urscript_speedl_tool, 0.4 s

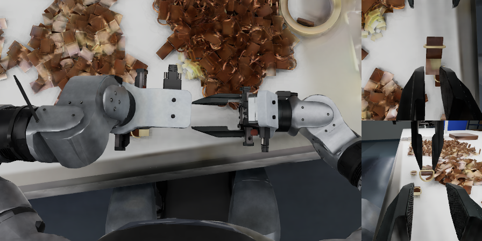R 8 636 57, -100 -2 1, 1 2 100, 32. L -60 634 57, 29 96 0, -3 1 -100, 14. Camera 715, -3 100 8, 100 3 0

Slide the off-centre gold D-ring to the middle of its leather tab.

speedl(in_tool([-0.005, 0.000, 0.021, 0.00, -0.01, 0.00]), a=5) # right
rq_move(152) # right
speedl(in_tool([-0.004, -0.001, -0.003, 0.01, 0.02, -0.05]), a=5) # left
rq_move(255) # left
